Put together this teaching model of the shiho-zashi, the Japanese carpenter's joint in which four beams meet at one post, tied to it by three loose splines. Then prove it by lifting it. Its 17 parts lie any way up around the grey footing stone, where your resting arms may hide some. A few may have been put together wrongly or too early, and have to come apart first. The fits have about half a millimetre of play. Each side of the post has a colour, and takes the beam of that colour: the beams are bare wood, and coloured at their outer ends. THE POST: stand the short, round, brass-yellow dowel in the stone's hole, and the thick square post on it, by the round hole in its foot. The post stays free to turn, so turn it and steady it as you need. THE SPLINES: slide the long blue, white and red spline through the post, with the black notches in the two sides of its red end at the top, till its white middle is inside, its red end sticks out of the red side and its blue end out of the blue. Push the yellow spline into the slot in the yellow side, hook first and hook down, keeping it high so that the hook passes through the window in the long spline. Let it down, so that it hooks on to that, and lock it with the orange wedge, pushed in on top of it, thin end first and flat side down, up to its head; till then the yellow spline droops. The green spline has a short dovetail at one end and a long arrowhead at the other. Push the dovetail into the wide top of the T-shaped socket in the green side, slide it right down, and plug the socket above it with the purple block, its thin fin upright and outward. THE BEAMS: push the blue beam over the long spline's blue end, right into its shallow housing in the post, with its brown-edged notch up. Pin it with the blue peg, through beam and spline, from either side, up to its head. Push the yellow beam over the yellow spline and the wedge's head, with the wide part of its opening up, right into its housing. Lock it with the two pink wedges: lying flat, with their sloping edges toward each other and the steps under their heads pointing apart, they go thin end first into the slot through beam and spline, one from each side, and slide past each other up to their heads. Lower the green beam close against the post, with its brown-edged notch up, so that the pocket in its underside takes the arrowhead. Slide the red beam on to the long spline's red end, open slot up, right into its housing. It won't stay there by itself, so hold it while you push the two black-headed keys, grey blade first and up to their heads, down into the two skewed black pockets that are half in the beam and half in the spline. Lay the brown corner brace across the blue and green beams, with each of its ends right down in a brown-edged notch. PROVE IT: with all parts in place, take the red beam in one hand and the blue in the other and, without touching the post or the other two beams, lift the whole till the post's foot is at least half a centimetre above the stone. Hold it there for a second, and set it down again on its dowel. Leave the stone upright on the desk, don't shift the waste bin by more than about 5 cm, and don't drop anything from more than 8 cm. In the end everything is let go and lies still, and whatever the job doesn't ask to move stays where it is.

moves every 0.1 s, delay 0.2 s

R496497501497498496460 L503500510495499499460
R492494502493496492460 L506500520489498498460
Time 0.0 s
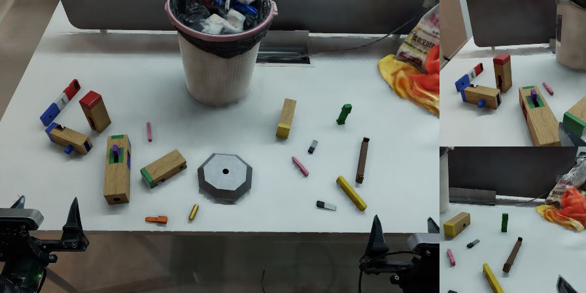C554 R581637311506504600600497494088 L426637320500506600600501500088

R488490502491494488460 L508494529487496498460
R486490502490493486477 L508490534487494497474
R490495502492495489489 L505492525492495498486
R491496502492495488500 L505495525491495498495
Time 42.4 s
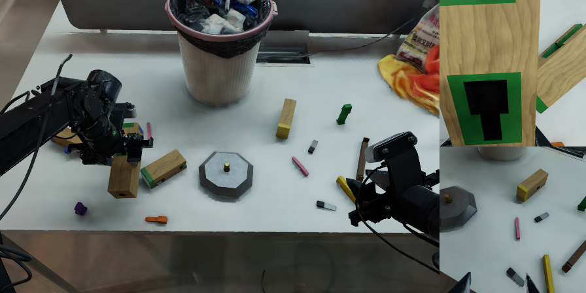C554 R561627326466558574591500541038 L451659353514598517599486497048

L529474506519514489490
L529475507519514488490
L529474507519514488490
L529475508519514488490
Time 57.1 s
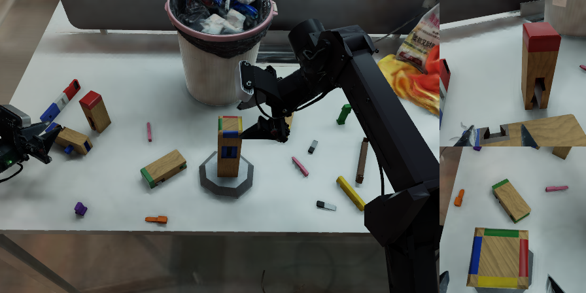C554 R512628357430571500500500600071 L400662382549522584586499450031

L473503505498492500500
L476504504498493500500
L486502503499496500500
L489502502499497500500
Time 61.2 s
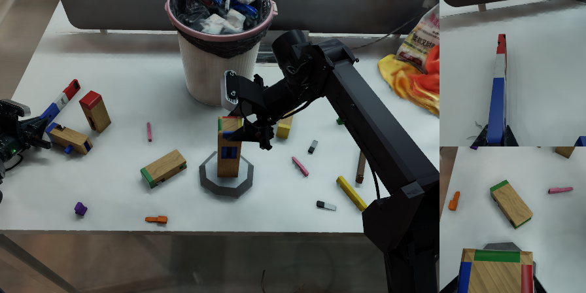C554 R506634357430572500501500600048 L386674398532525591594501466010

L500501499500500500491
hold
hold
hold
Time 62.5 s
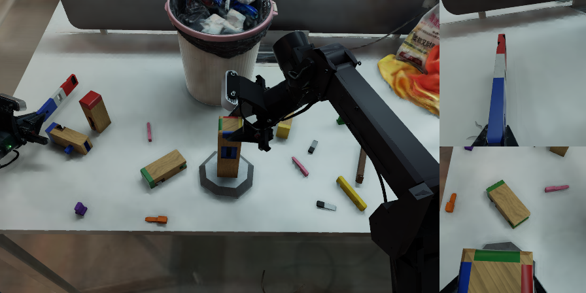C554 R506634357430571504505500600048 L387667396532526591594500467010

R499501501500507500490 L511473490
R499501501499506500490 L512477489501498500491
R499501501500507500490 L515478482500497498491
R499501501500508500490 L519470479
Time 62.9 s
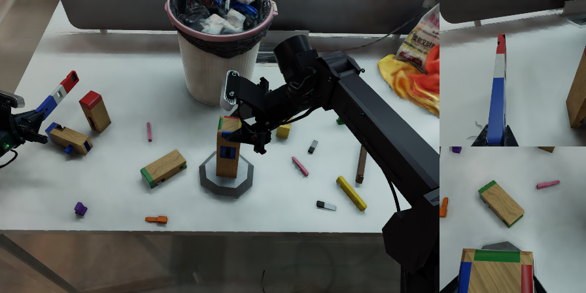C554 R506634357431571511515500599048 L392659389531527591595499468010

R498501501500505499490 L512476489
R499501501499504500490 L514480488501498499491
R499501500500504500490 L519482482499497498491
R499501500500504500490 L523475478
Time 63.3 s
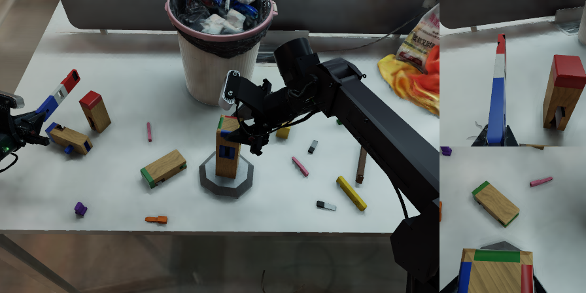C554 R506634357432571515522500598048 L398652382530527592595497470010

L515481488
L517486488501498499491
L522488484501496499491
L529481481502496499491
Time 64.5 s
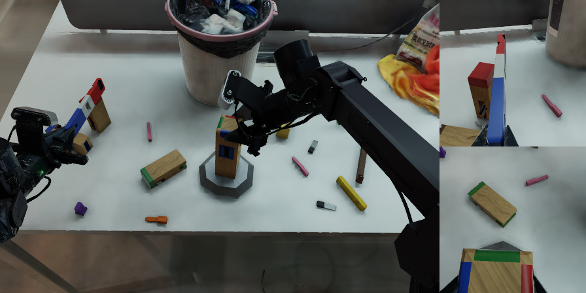C554 R506634358432571518526500597048 L423641363522526594598495479010

L519490492504498501491
L518492491503498501491
L524495486502498501491
L532495482
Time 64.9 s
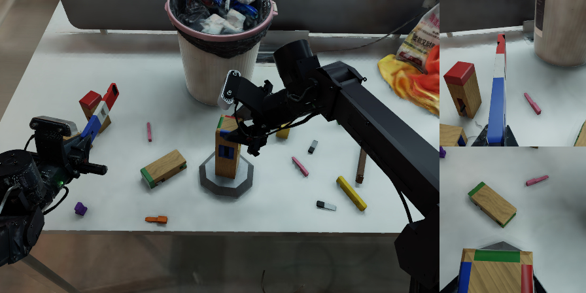C554 R506634358432571518526500597048 L433640357521525595598497479010

L519496490
L516498489501497501491
L522500484500497501491
L530500480
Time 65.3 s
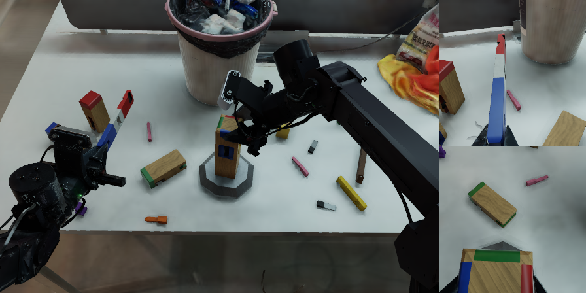C554 R506634358432571518526500597048 L443640351521524595598498479010

L517499488
L515500487500497499491
L521501482500497499491
L528502477
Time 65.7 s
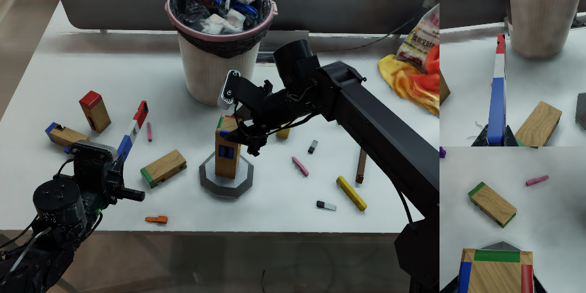C554 R506634358432571518526500597048 L452641345521525595598499479010

L515500486
L514500487500497499491
L520501483500497499491
L527503477499498498491
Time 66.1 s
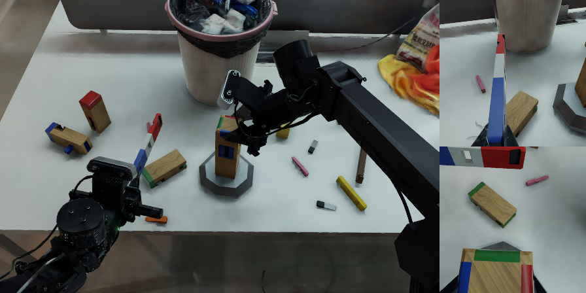C554 R506634358432571518526500597048 L461643337521526594598500479010

L515501486500497499491
L515501486
L521500483501498499491
L528499479
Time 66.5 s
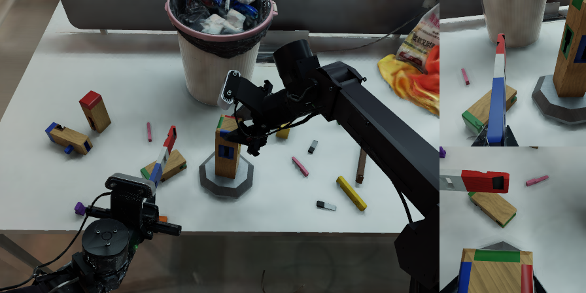C554 R506634358432571518526500597048 L469644330521527594598500478010

L517496488501498498491
L517496488
L522497484501499499491
L528498481
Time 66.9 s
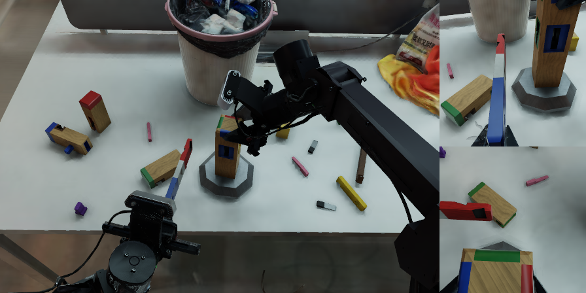C554 R506634358432571518526500597048 L478645323522527594597500477010

L517498488
L514497490501498499491
L513497491501499499491
L515497491
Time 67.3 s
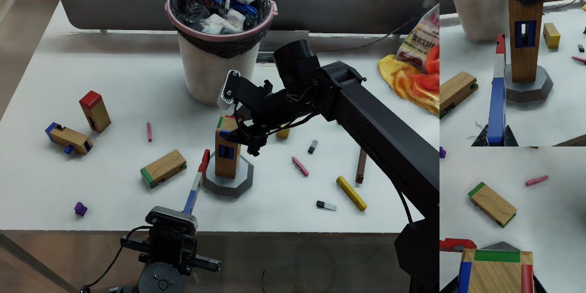C554 R506634358432571518526500597048 L487646316524527593597500475010

L511497493
L509496494502498500491
L506497496
L504496501
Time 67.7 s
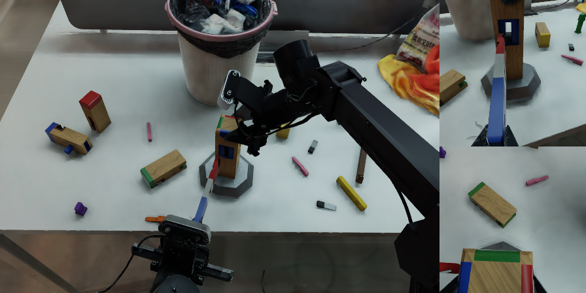C554 R506634358432571518526500597048 L492646313525527593596500474010

L503495505
L504495507
L504495508
L504495506
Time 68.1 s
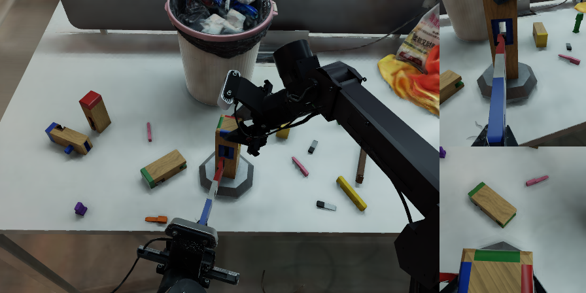C554 R506634358432571518526500597048 L494646312525526593597501474010

L503495503
L502496501
L501496501
L501496501
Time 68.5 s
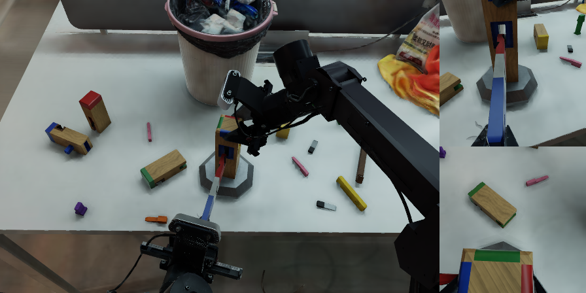C554 R506634358432571518526500597048 L495646314524526593597501475010

L501496501
L501497501
L500498501
hold
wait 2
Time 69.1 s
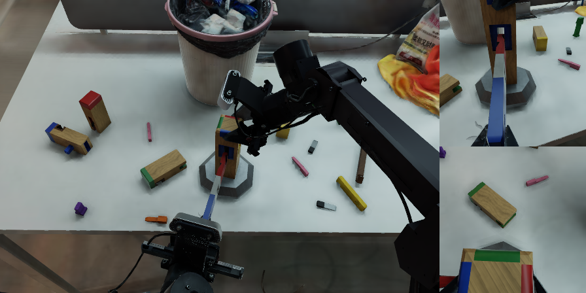C554 R506634358432571518526500597048 L496645314525525594597500475010

L500499502
L501499503
L501499503
L501499503
L501499503
L502499503
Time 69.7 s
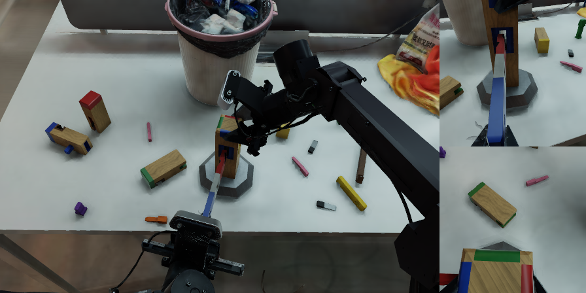C554 R506634358432571518526500597048 L495645315523525594597500476010

L503500502
L503501501
L503501500
L502501499
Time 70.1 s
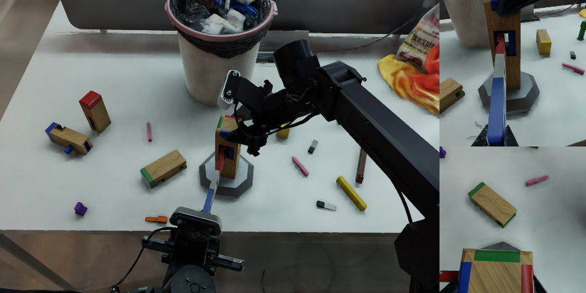C554 R506634358432571518526500597048 L495644316523525594597500476010

L502501499
L502501499
hold
hold
hold
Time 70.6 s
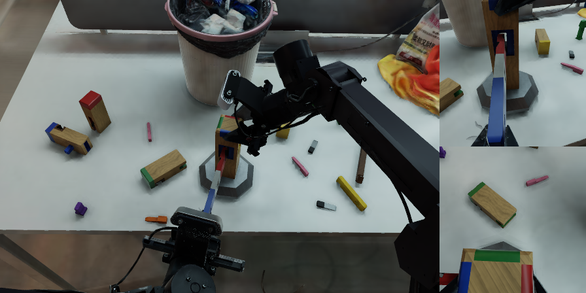C554 R506634358432571518526500597048 L496644316524525594597500476010

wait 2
L500500501
L501500503
L501500504
L501500504
L502499504
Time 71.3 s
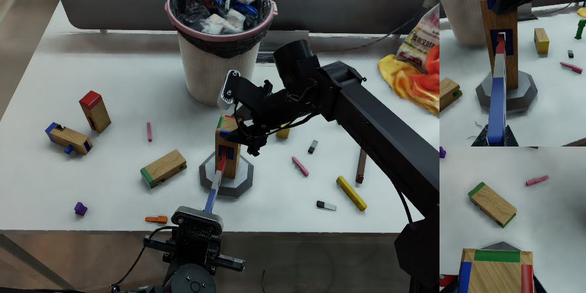C554 R506634358432571518526500597048 L496645317524525594597500475010

L502499504
L501499503
hold
hold
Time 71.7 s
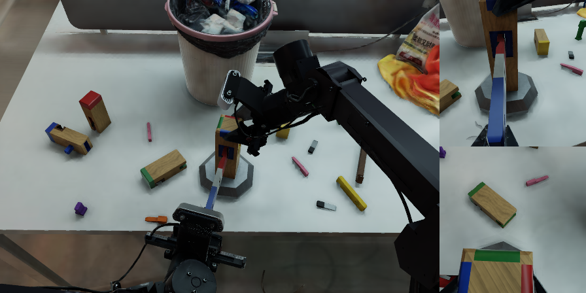C554 R506634358432571518526500597048 L497645318524525594597500475010

hold
L501500506
L502500511
L503499514
L503499514
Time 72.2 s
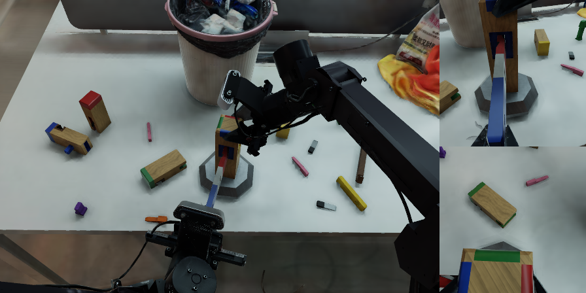C554 R506634358432571518526500597048 L497645319524525594597500475010

L503499515
L503499515
L503499515
L503499515
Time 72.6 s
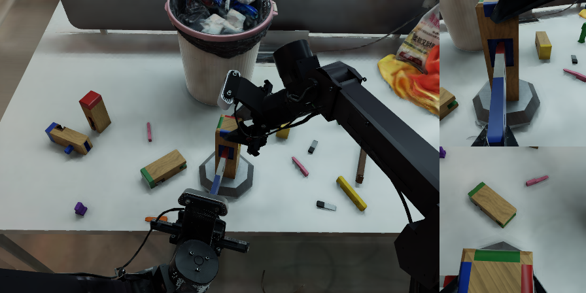C554 R506634358432571518526500597048 L498645325524526594597500475010

L503499515
L503499515
L503499515
L503499515
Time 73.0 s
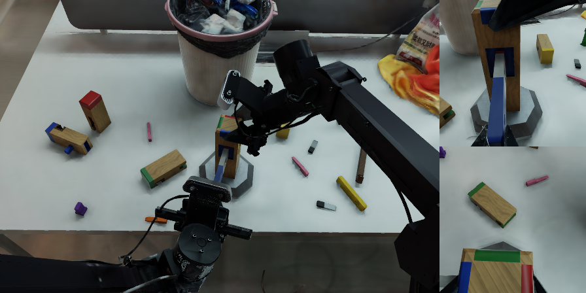C554 R506634358432571518526500597048 L500645331524526594597500475010

L503499514
L503499513
L502499510501500500491
L502499508
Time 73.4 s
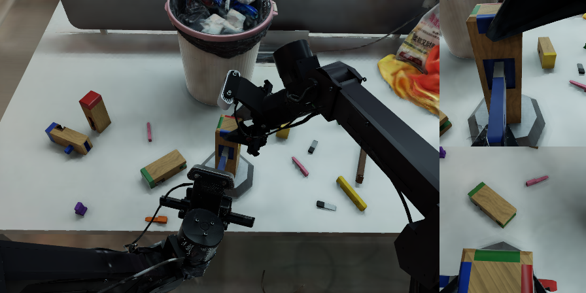C554 R506634358432571518526500597048 L501645336524526594597500475010

L502499507
L502499508
L501499507
L501499506
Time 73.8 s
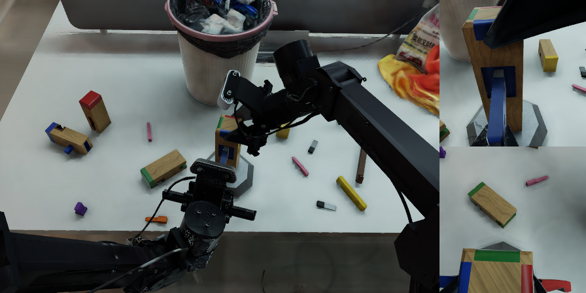C554 R506634358432571518526500597048 L502645339524526594597500475010

L501499505
L501499503
L501499502
hold
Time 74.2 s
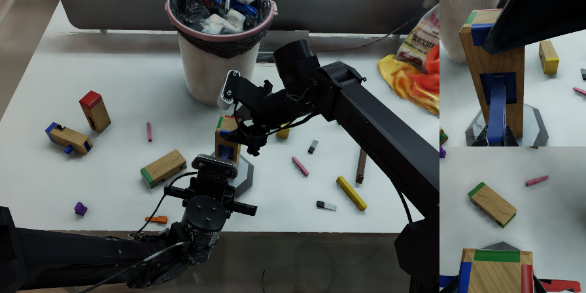C554 R506634358432571518526500597048 L502645341524526594597500475010

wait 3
L500499500
hold
L500500500500500500528
L500499500500500500528
L500499500500500500522
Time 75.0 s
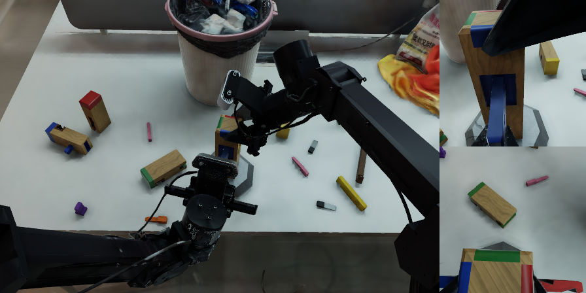C554 R506634358432571518526500597048 L503645341524525594597500475012

hold
hold
hold
hold
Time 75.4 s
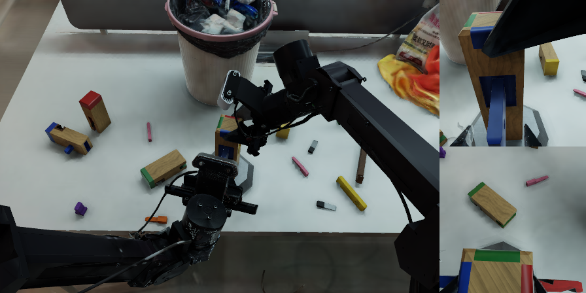C554 R506634358432571518526500597048 L503644341524525594597500475036

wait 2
L496492488
L493484476
L489485469
L486494471
L485499476
L487499481
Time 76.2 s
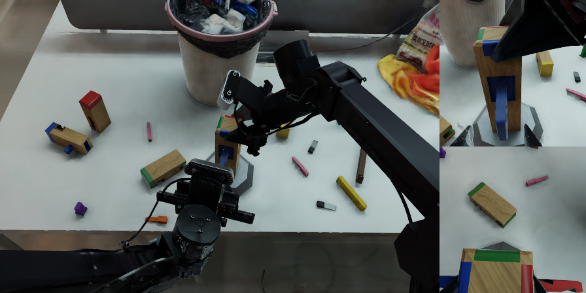C554 R506634358432571518526500597048 L500638333525524594597499474036

L492500488
L493501491
R500500500500498500490 L493501491
L493501490
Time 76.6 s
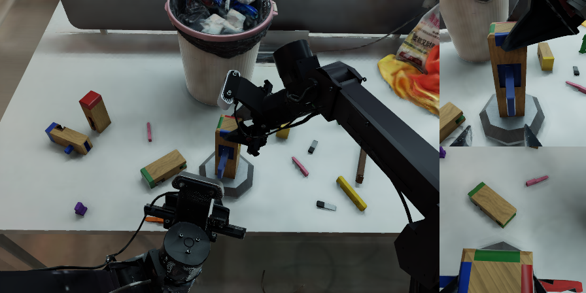C554 R506634358432571518526500597048 L496637327525525594597500475036

R500500500500497500490 L494502491
L494502493
R500500499500497500490 L494501493
L494501493
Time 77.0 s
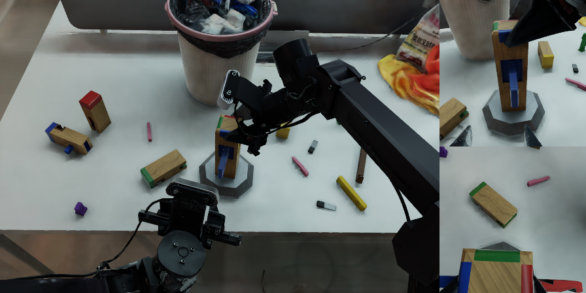C554 R506634358432571517524500597048 L494636324525525594597500475036

L495502494
R501500500500493500490 L497503497
R501500499500488500490 L498503499
R501500499500487500490 L498503499
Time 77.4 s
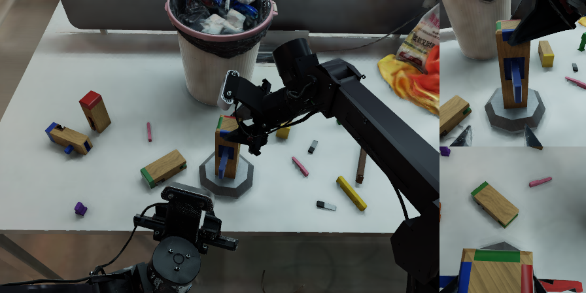C554 R506634358432571515521500598048 L493636322525525594597500475036

R500500498501487500490 L498503499
R500500498501489500490 L498503499
R500500498500491500490 L499502500
R500500499500495500490
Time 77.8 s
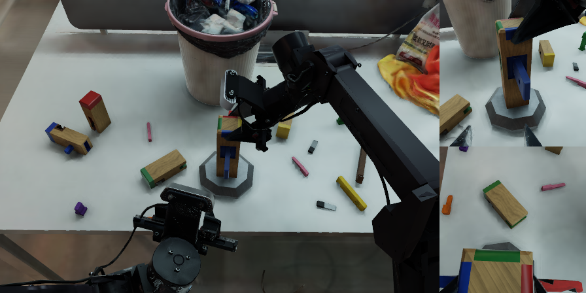C554 R506634358430571505507500600048 L493636322524525594597500475036

hold
hold
hold
L501498505498505502536
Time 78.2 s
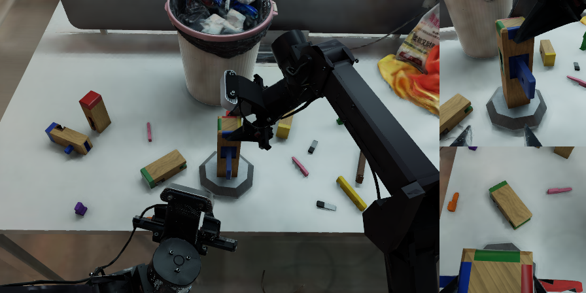C554 R506634357430571501501500600048 L492636322524525594597500475036

R500500500 L502496510498510503536
R500500500500500500528 L506493516497516505523
R500500500500500500528 L509491518496520507505
R500499501501500500520 L510490518495522508500
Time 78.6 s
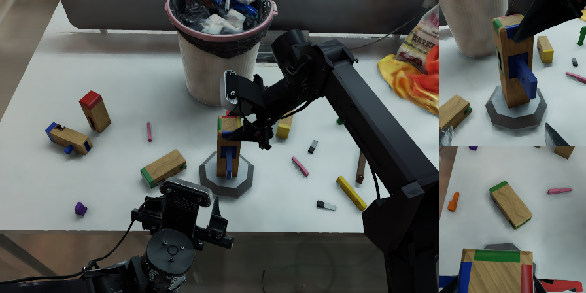C554 R506634357430571500501500600051 L492636325529528592595502469069

R499498503 L510491516495522508500
R508487503502501501500 L510492516495523508500
R518477503502502501500 L509492515495523508500
R530487498501508500460 L508494513496520507500
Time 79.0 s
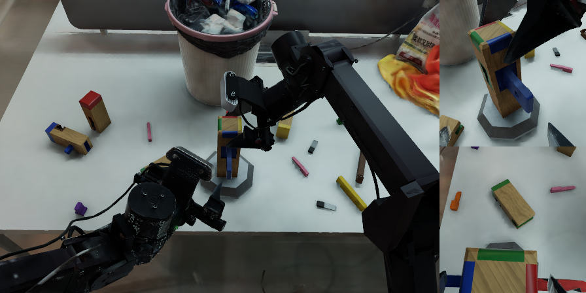C554 R506634357430572500501501600074 L494633332546537580585507448071

R535501493500512501460 L508495509497518506500
R534507495502514501469 L507495509497516505500
R533509499503515501489 L507494509497516504500
R534511499503515500500 L506494510497516504500
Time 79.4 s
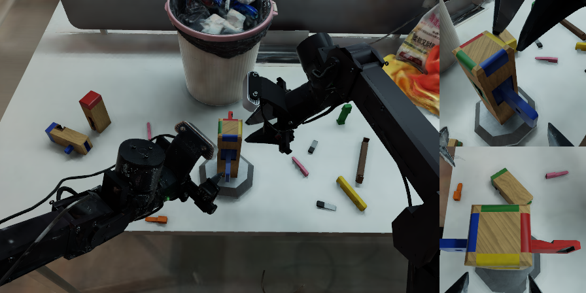C554 R517633354431572506511503599038 L496632338559546567571510431071

R534511499503516500500 L506494509497516505500
R521505501503510500500 L505495504498511503500
R521505502503510500500 L504495504498511503500
R527509498502512501500 L504494507498513503500
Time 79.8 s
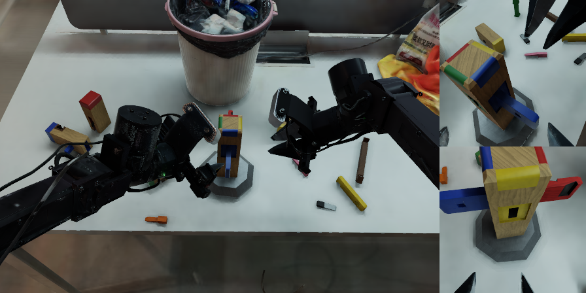C554 R529639351433572518528502596031 L497630343565552554559510420071

R535513497502516500500 L504492510498515503500
R535512498503516500500 L505493508497516504500
R534512498503515500500 L505494508496516504500
R535512499502516500500 L505494507496516504500
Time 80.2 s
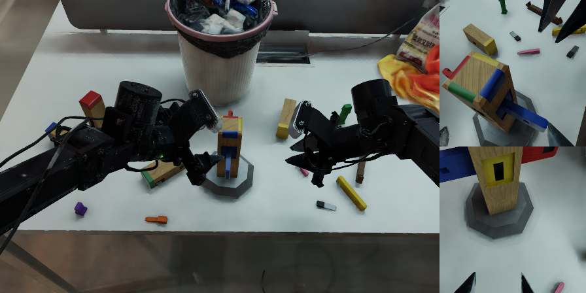C554 R539644348436572528542502591031 L498629347569557543547509412071

R536513499502516500500 L504494507496516504500
R536512498502516500500 L504493507496516504500
R536512497503515499500 L503493507496516504500
R536512497503515499500 L503494505496516503500
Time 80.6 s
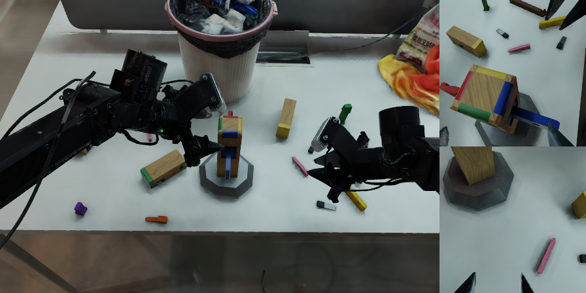C554 R552650344442572539558502581031 L500627352571564529531508405071

R536513498502515499500 L503495503496516502500
R537513498502516499500 L502495502496515502500
R536512497502515499500 L502495501496513502500
R532510498503514500500 L502495499496511501500
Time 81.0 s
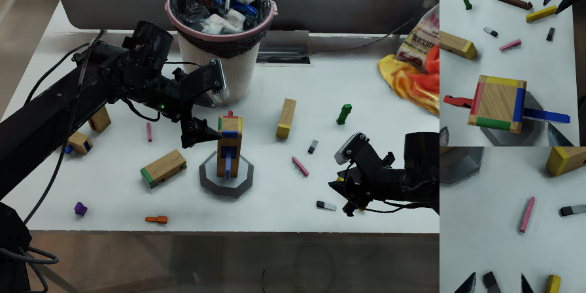C554 R565657341451572549572502569031 L501625356571569514515505401071

R526508499503511500500 L502495497497509500500
R522506500502509499500 L501496497497507499500
R515502502502506499500 L502495497498505498500
R513501502502506499500 L502496496498503498500
